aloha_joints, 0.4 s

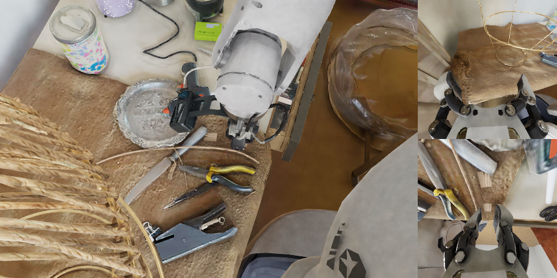R joints -150 42 113 -127 50 43 21, 262 -241 25, 0 -1 -100, 8 -100 1, 25. L joints 155 -84 -121 -130 68 -35 4, 252 341 150, 93 -26 -26, -26 -97 1, 126. Camera 216 64 766, 13 -35 -93, -95 -32 -1
[2.699, -1.466, -2.107, -2.273, 1.187, -0.608, 0.074, 1.00, -2.621, 0.738, 1.965, -2.222, 0.865, 0.753, 0.375, 0.20]

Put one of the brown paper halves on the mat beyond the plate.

[2.699, -1.466, -2.107, -2.273, 1.187, -0.608, 0.074, 1.00, -2.633, 0.781, 1.934, -2.207, 0.909, 0.717, 0.324, 0.21]
